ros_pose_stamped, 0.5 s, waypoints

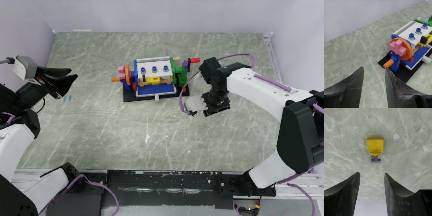R 295 -227 54, 0 -5 -100, 95 33 -1, 37. L 330 304 232, 79 -61 -1, -61 -79 0, 32. Camera 1 -1 720, 39 1 -92, 1 -100 0
right_pose: {position: {x: 0.2952, y: -0.2269, z: 0.0545}, orientation: {x: 0.581, y: 0.814, z: -0.019, w: 0.015}}
right_gripper: {position: 0.0367}
left_pose: {position: {x: 0.3302, y: 0.3040, z: 0.2316}, orientation: {x: 0.671, y: -0.229, z: 0.668, w: 0.226}}
left_gripper: {position: 0.0317}

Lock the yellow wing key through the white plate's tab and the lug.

right_pose: {position: {x: 0.3006, y: -0.2264, z: 0.0574}, orientation: {x: 0.576, y: 0.817, z: -0.009, w: 0.022}}
right_gripper: {position: 0.0362}
left_pose: {position: {x: 0.3302, y: 0.3039, z: 0.2315}, orientation: {x: 0.671, y: -0.229, z: 0.668, w: 0.226}}
left_gripper: {position: 0.0315}
